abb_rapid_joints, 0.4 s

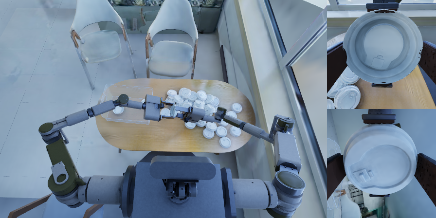R joints -40 64 -63 19 -66 -49, 450 -9 259, 4 94 34, -1 -34 94, 78. L joints 20 51 -96 -142 31 78, 448 7 265, 1 -94 -34, -100 0 -1, 79. Camera -18 35 1268, 43 2 -90, 3 -100 -1
T_ROB_R: MoveAbsJ [-39.6,64.5,-62.6,18.8,-65.6,-49.3], vmax, fine, tool0;
T_ROB_R: g_MoveTo 78.3;
T_ROB_L: MoveAbsJ [20.1,51.3,-96.1,-141.9,31.0,77.6], vmax, fine, tool0;
T_ROB_L: g_MoveTo 79.0;

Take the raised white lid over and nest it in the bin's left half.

T_ROB_R: MoveAbsJ [-39.8,64.8,-62.0,19.1,-66.2,-49.5], vmax, fine, tool0;
T_ROB_R: g_MoveTo 84.0;
T_ROB_L: MoveAbsJ [20.1,51.3,-96.0,-142.0,31.1,77.6], vmax, fine, tool0;
T_ROB_L: g_MoveTo 38.7;
